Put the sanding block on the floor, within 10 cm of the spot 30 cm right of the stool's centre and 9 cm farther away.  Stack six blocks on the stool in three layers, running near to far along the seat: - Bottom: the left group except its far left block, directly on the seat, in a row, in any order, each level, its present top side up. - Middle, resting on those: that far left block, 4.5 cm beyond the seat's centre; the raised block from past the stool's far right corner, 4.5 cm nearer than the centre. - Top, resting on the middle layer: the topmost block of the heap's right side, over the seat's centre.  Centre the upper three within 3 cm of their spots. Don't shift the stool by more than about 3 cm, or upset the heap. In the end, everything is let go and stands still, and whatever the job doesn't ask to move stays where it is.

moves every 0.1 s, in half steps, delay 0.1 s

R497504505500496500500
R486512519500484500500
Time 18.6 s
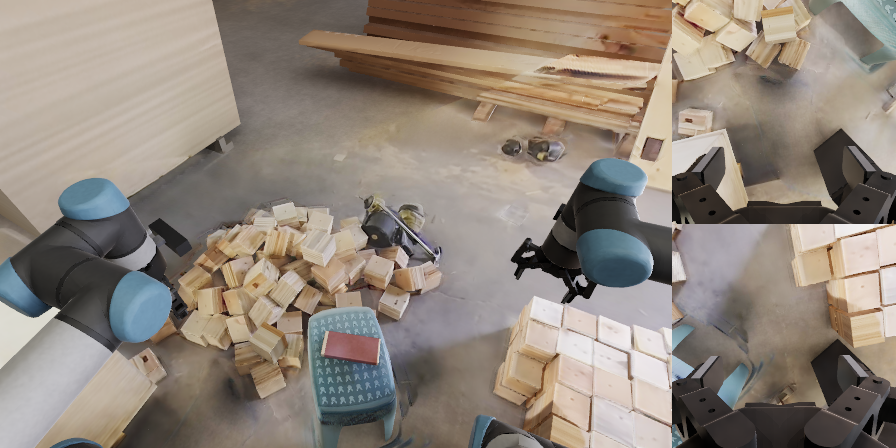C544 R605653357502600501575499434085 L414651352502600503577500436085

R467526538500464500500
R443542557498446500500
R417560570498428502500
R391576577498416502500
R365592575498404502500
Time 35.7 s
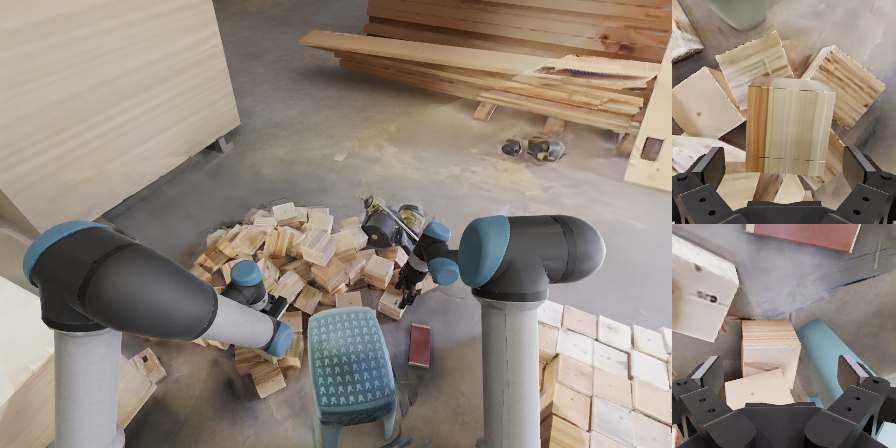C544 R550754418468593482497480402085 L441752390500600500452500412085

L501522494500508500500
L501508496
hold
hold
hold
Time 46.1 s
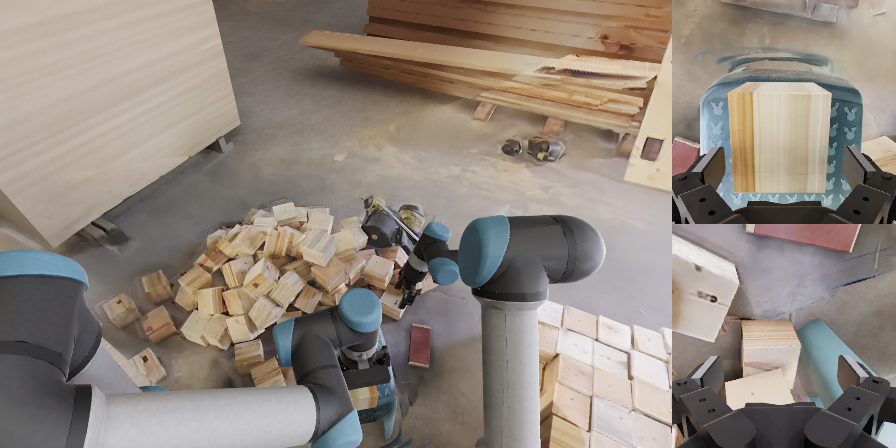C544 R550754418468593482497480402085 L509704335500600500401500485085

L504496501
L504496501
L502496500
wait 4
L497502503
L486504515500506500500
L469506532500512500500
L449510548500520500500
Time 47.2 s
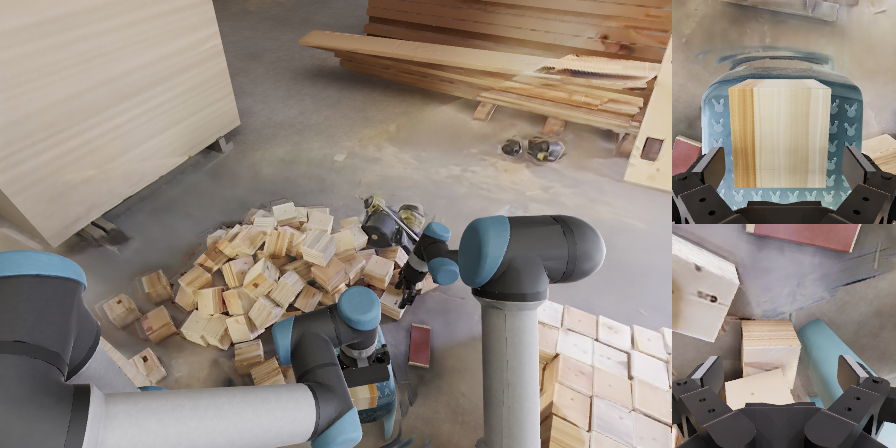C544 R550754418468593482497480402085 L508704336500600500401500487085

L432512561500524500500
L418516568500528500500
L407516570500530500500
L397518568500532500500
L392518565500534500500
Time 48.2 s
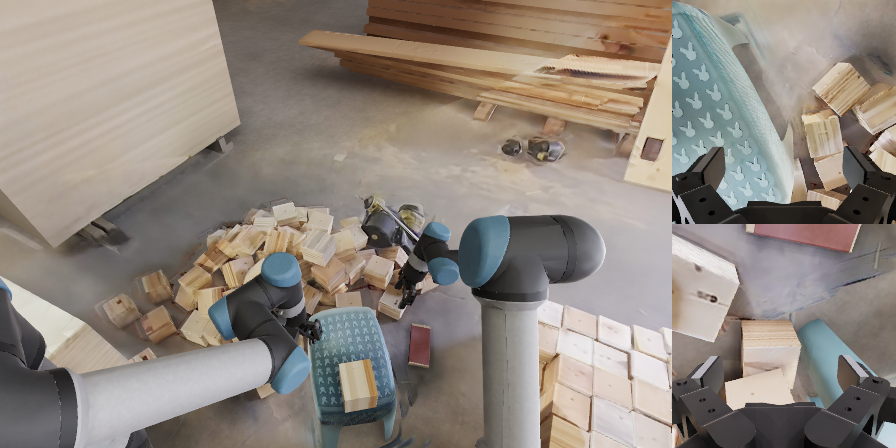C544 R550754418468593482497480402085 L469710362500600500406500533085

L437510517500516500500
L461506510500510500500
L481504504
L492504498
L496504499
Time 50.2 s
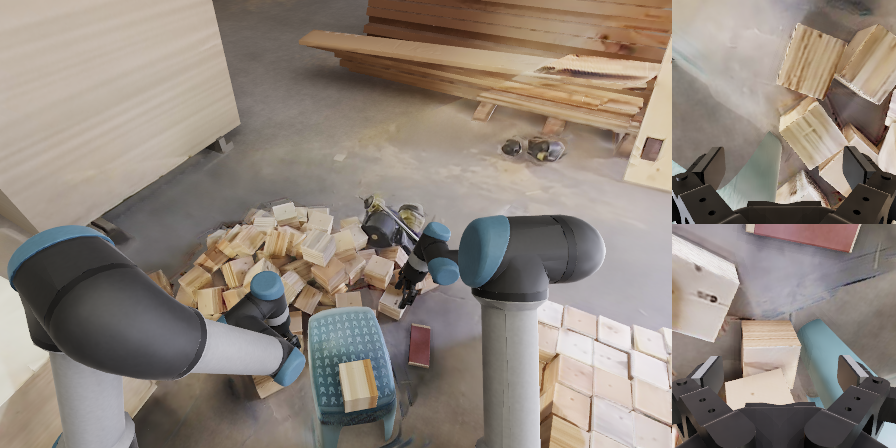C544 R550754418468593482497480402085 L457746375500600500429500571085

L449656491500544502500
L450632483498538502500
L459604483498530502500
L472566486498518500500
L487532493500508500500
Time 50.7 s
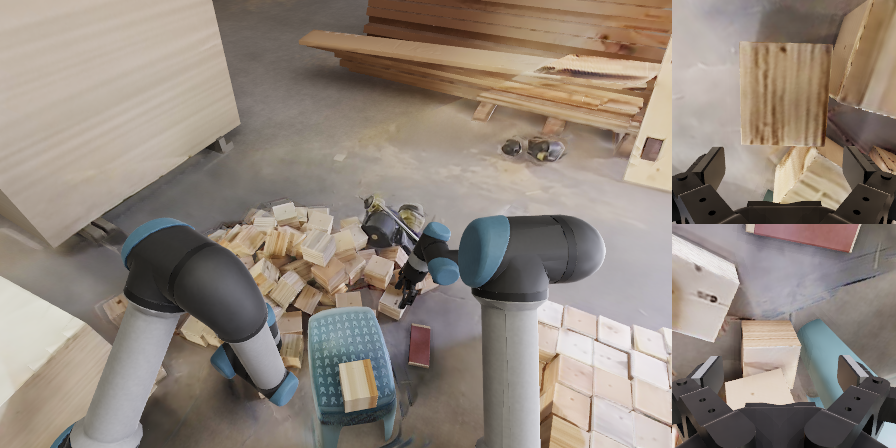C544 R550754418468593482497480402085 L447776374500600500453500588085

L495510497
L498504498
L499504496
L499504496
L498504498
hold
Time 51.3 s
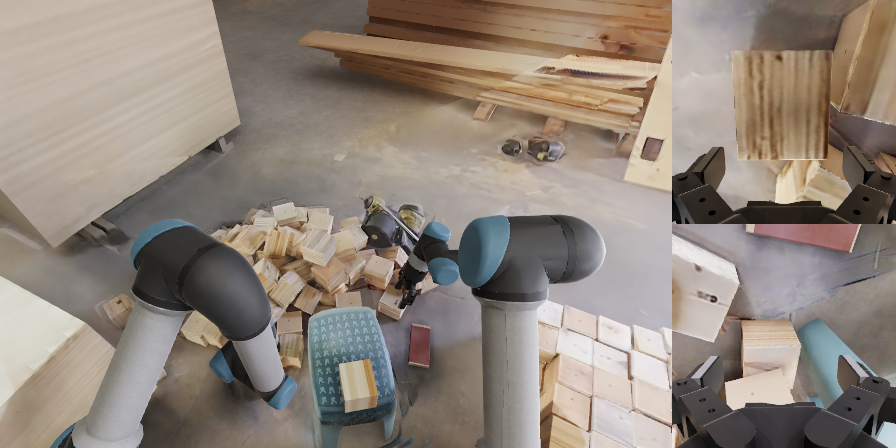C544 R550754418468593482497480402085 L446778374500600500455500589085

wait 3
L500510498
L502520498
L502528498
L504528501
L502530502
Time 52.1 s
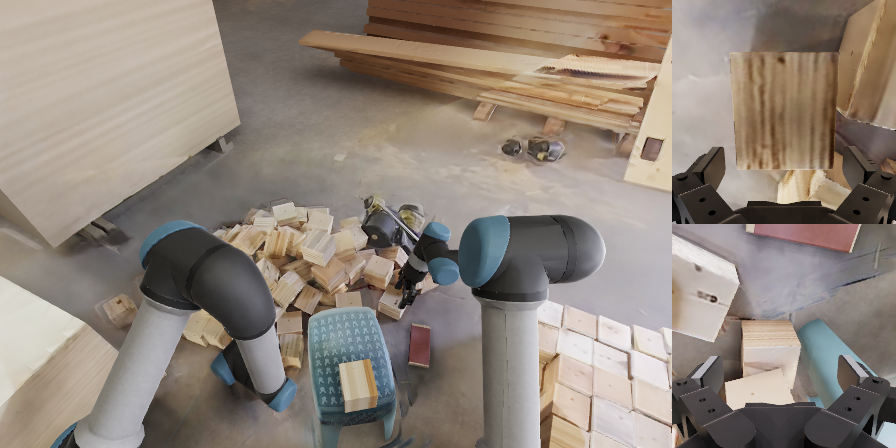C544 R550754418468593482497480402085 L446782373500600500455500589085

L503528503
L502520502
L502516500
L502516502
L503518503
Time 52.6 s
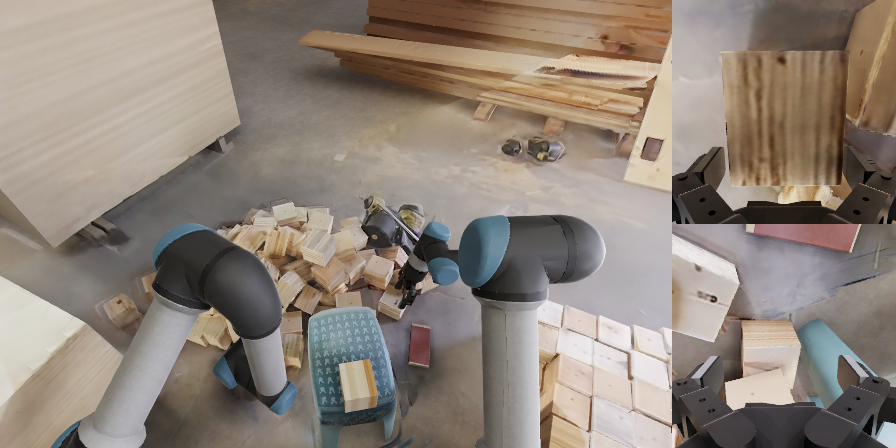C544 R550754418468593482497480402085 L446787373500600500455500589085

L503516503
L502514502
L502510502
L502506502
L502500502500500500460
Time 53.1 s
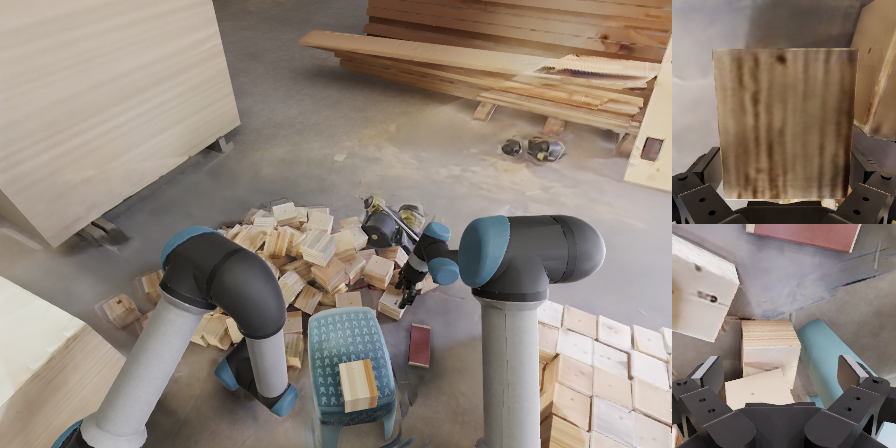C544 R550754418468593482497480402085 L446790373500600500455500589085

L502498502500500500460
L502496502500500500460
L503494503500500498460
L503480503500500498460
L503470505500500498460
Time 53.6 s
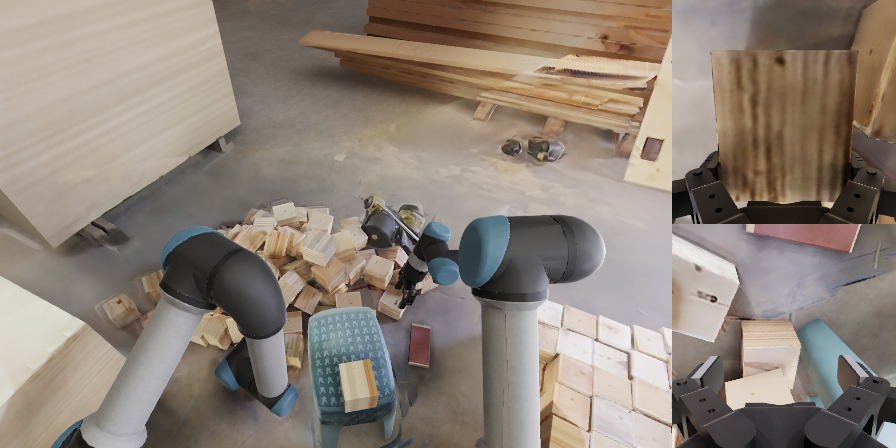C544 R550754418468593482497480402085 L446790373500600499455500589071

L501460504
L501462504
L501474504
L503486505
L501494504
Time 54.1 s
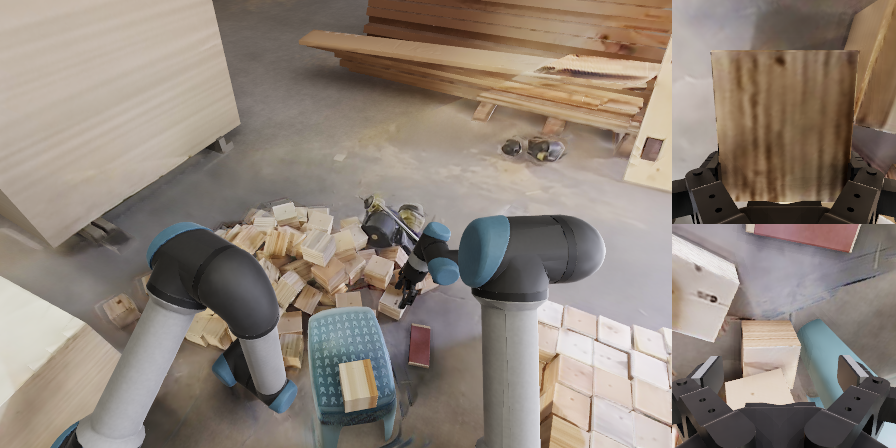C544 R550754418468593482497480402085 L446784373500600499455501589071

L502494502
L502494502
L502494502
L501496504
L502498502
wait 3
L502494502502498500490
L502478502502492500490
L501456504500482500490
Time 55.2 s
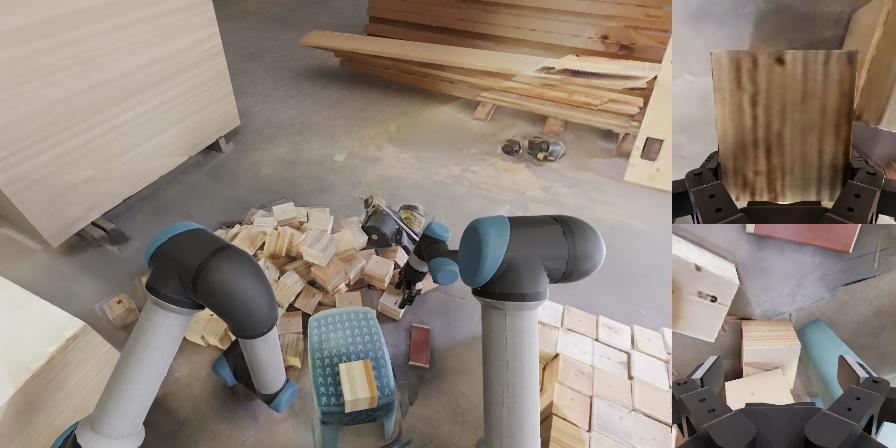C544 R550754418468593482497480402085 L446783373500600500454500589071

L499434506500470500490
L495414505500460500490
L489398502500454502490
L485386495500448502490
L480380489500444500490
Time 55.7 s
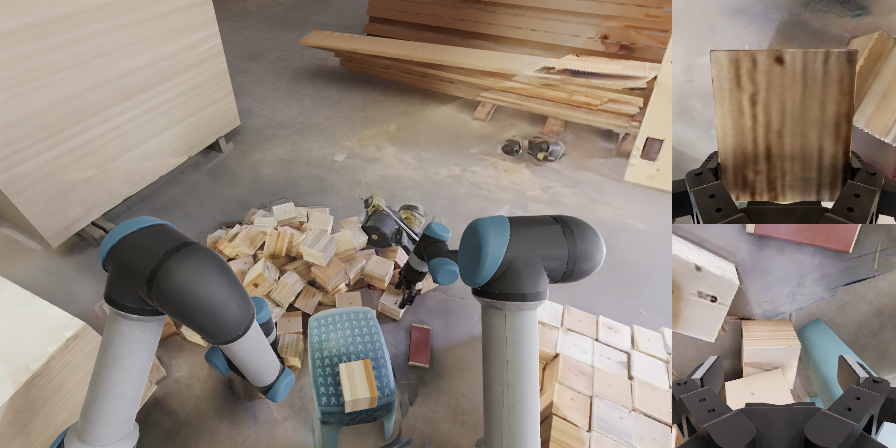C544 R550754418468593482497480402085 L445766374500600500433500574071

L474376480500440500490
L467376472500438500490
L463380463500436500490
L458390456500436500490
L457400452500440500490
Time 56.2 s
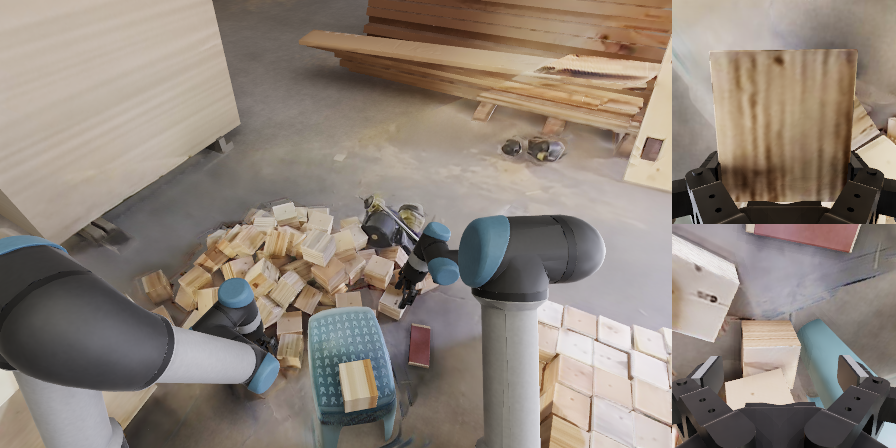C544 R550754418468593482497480402085 L440741369500600500408500540071

L458412450500444500490
L460424450500450500490
L461438455500454500490
L466454460500462502490
L474468468500472502490
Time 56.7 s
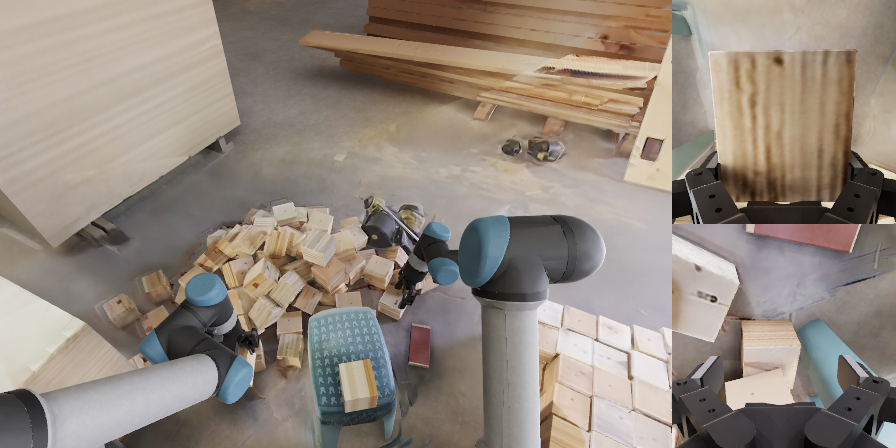C544 R550754418468593482497480402085 L431721359500600500400500498071

L484482480500482502490
L492492490500492500490
L497500497
hold
hold
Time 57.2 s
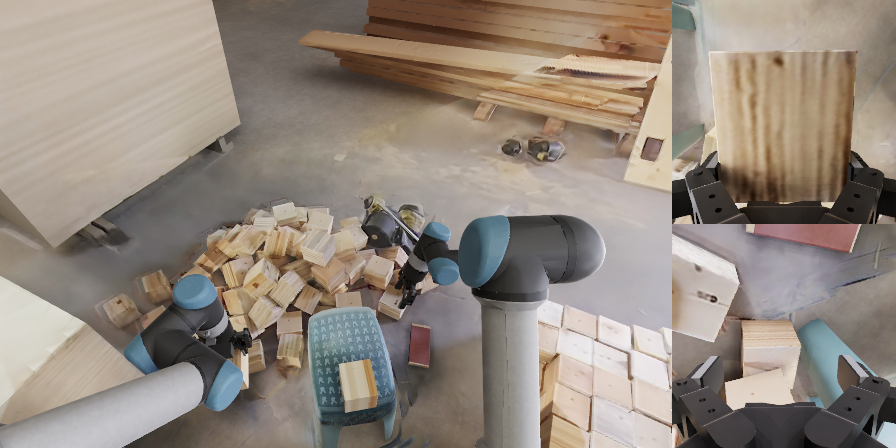C544 R550754418468593482497480402085 L428716354500600500401500485071

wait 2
L516498510
L566488537
L637476566
L709468584
L757468578
L780474557
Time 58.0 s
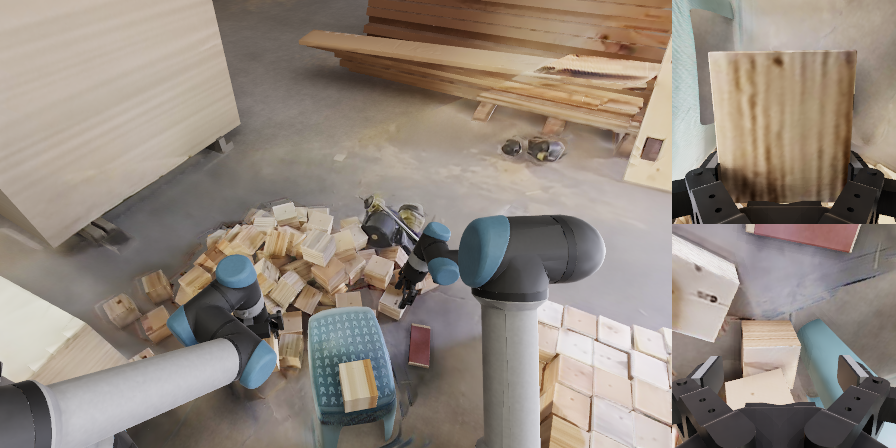C544 R550754418468593482497480402085 L447713364500600500401500484071

L771484526
L731492501
L655498491
L573500493
L521502498
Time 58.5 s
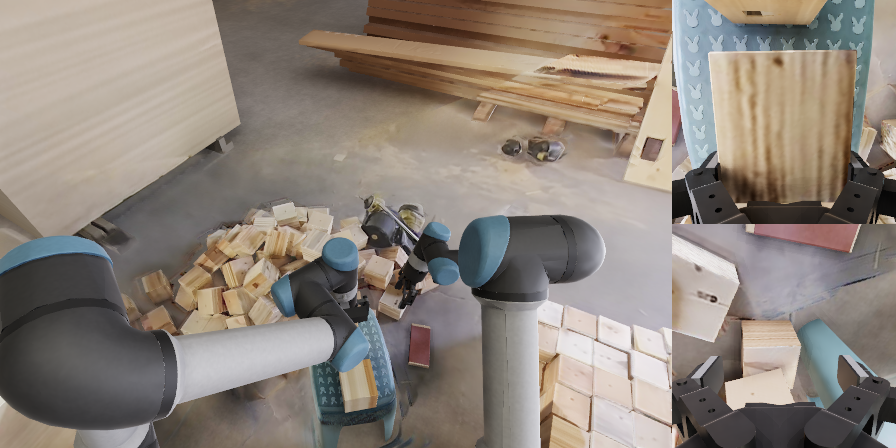C544 R550754418468593482497480402085 L503709370500600500401500484071

hold
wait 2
L503512495
L504522489
L503526484
L503524488
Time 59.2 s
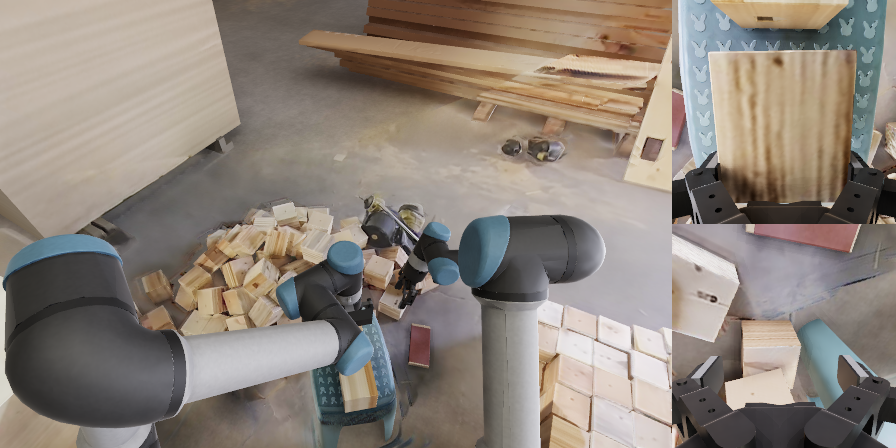C544 R550754418468593482497480402085 L504711369500600500401500484071

L500524490
L501522494
L501516496
L500510500500500500514
L498506498500500500514
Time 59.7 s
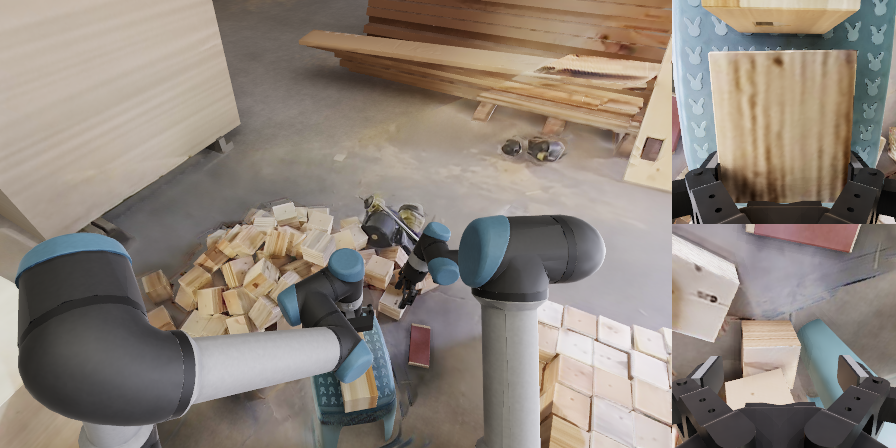C544 R550754418468593482497480402085 L505715368500600500401500484071

L498504498500500500514
L498502498500500502511
hold
hold
hold
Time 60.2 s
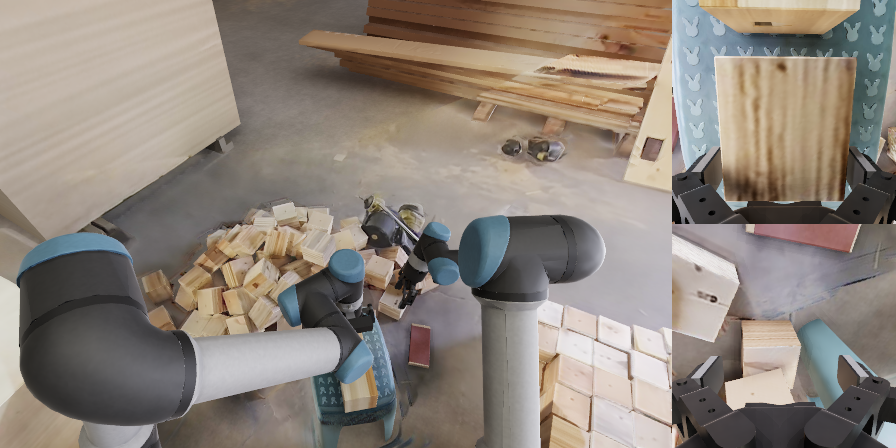C544 R550754418468593482497480402085 L504715367500600500401500484085

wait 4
L500490500
L500478500
L500472500
L502468502
L502466502
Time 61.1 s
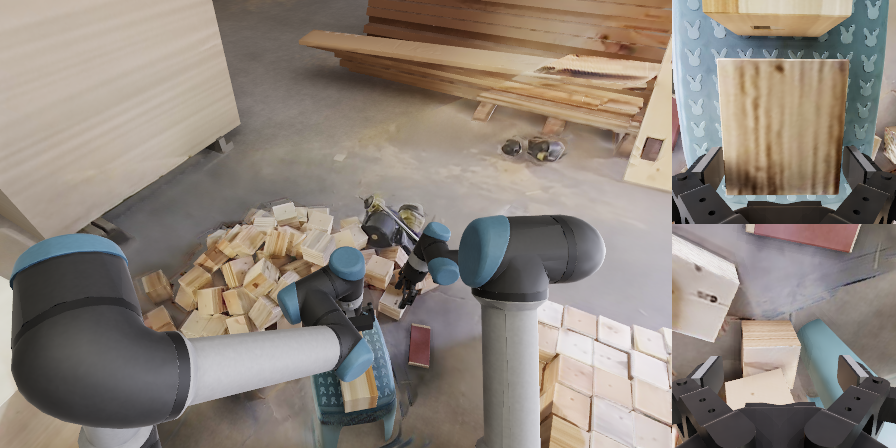C544 R550754418468593482497480402085 L504713367499600500401499484085

L503466503
L503464503
L503462503
L503464503
L502476502
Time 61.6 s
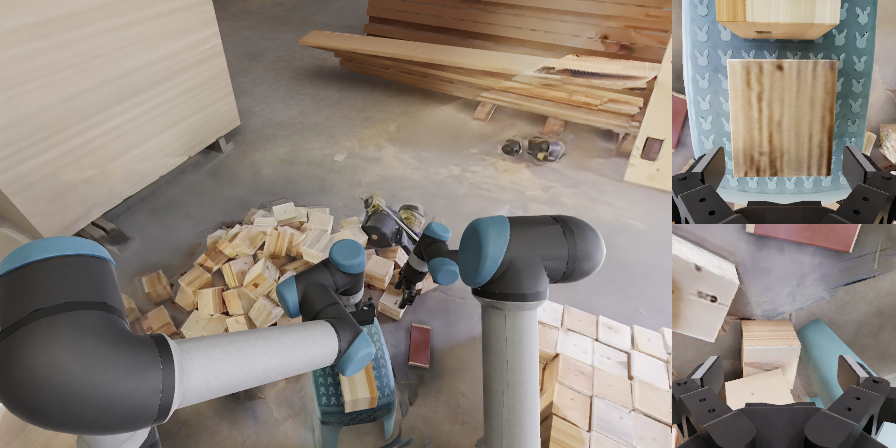C544 R550754418468593482497480402085 L504707367499600500401499484085

L503486503
L503490503
L503492503
L502492502
L502492502
L502494502
hold
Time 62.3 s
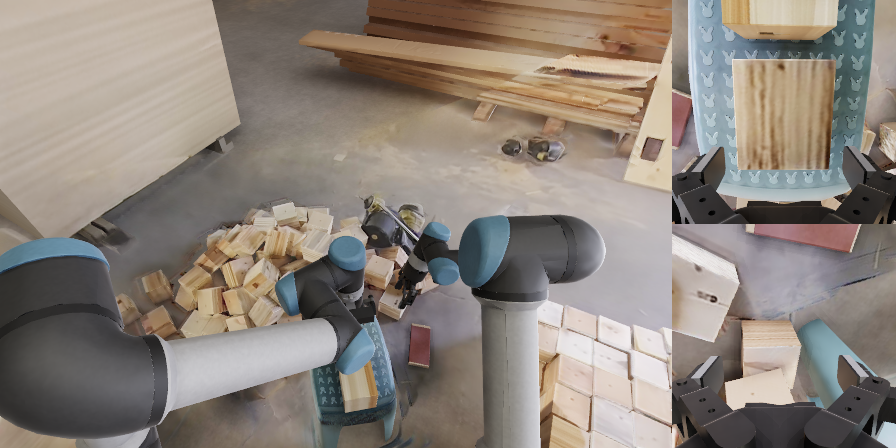C544 R550754418468593482497480402085 L504705367499600500401499484085

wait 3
R496500499500502500500
R490500500500508500500
R482500500498516502500
R471500500498524502500
R462500498496530501500
R452502496494536501500
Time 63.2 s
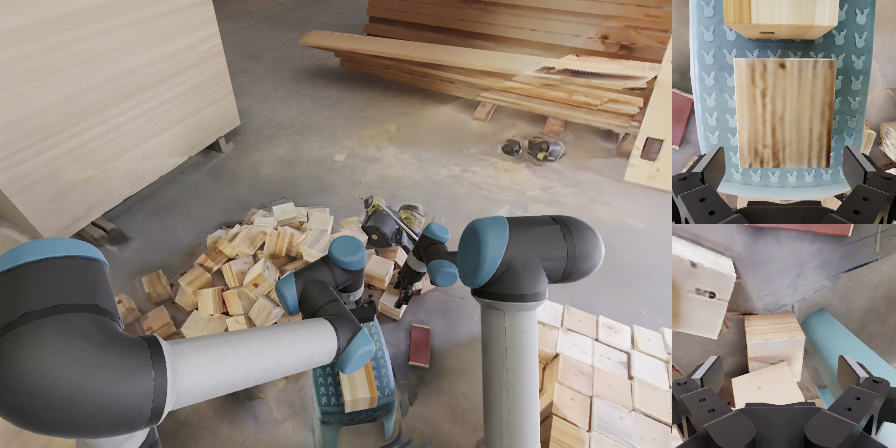C544 R547754418466593485486479403085 L504705367499600500401499484085

R446500494491542502500
R441500491491546504500
R439498489491548504500
R435498488489548506500
R435496486486548507500
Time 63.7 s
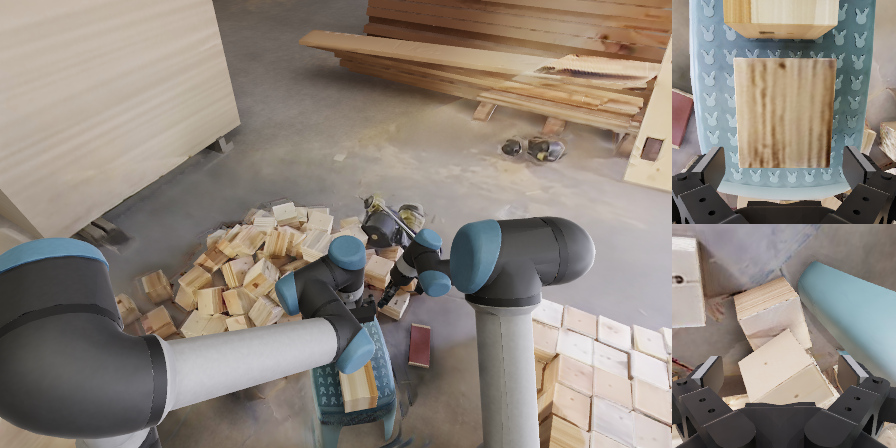C544 R536753418460591492455473415085 L504705367499600500401499484085

R436496484486546509500
R440496483486544509500
R445496482486540509500
R449494481486536507500
R455496482486532507500
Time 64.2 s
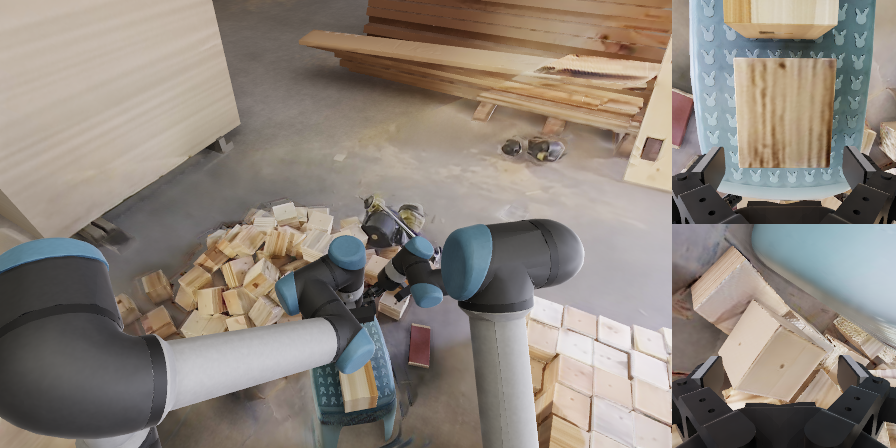C544 R523751415452588499431462438085 L504705367499600500401499484085

R463496484489526506500
R472498488490520506500
R482500490495512503500
R489500494
R493502494
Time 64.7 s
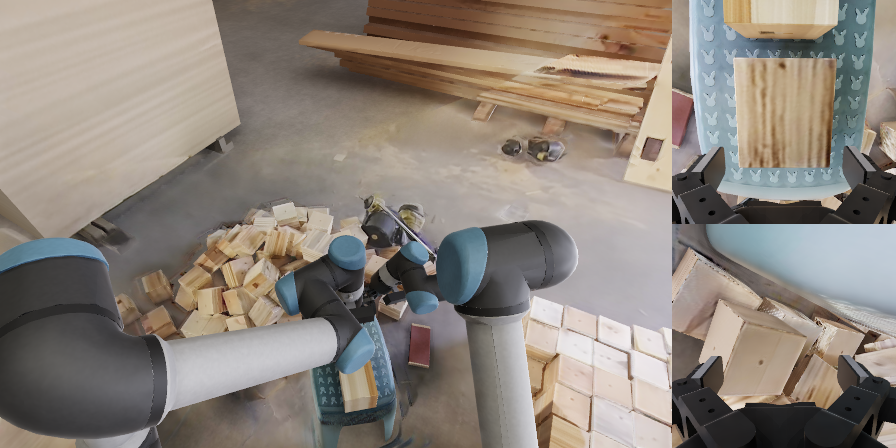C544 R517750413449586501424455453085 L504705367499600500401499484085

R497502495
R497502497
R497502497
R497502497
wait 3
L500500500500502500500
L499502506498506498500
L499504514498512498500
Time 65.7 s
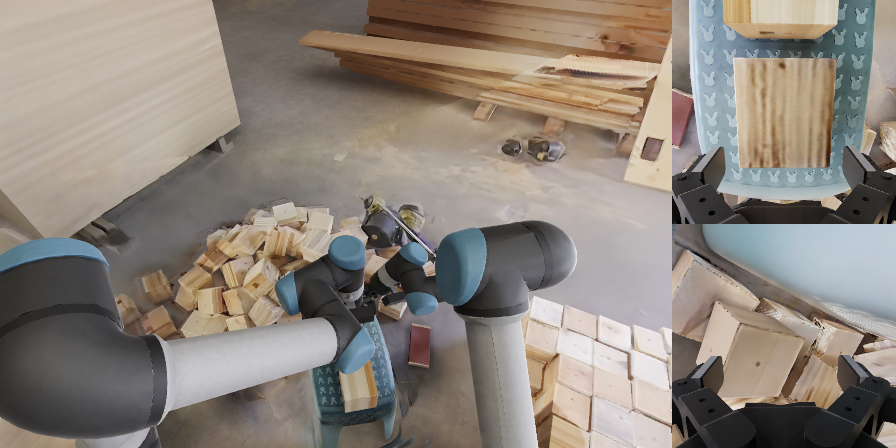C544 R516750413449586501424455454085 L504705368500600500401500485085

L499506522500520500500
L500510529500526500500
L499514535500532500500
L497518540498536500500
L496520546500540500500
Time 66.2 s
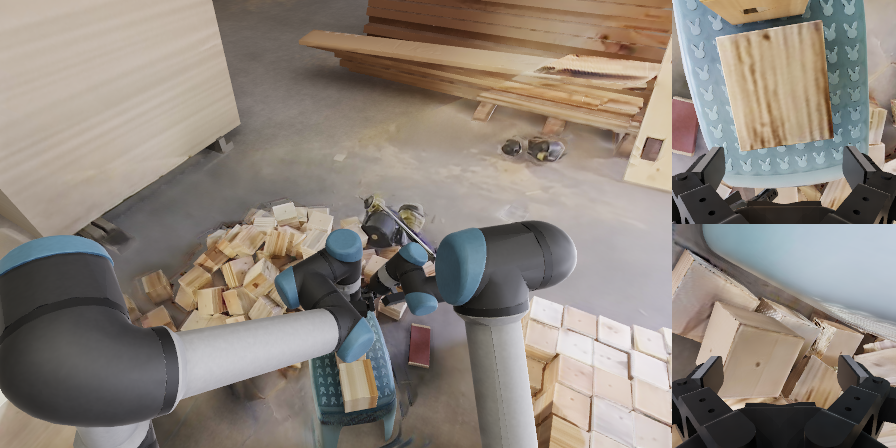C544 R516751412449586501424455454085 L504705374501600500400501503085

L495522550500544500500
L492524554500548500500
L492526556498550502500
L490528557498550500500
L487530559498550500500
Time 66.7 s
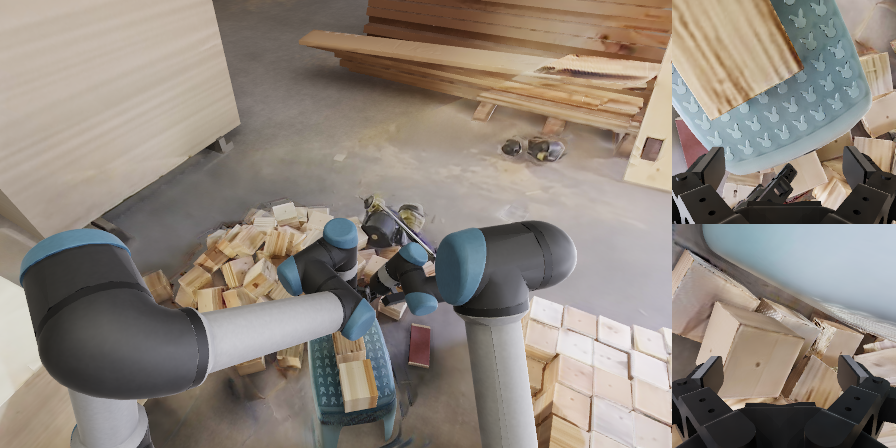C544 R516751412449586501424455454085 L503708386501600500408501538085

L485530558500550500500
L483530558500550500500
L482530553500548500500
L482530553500546500500
L483530550500544500500
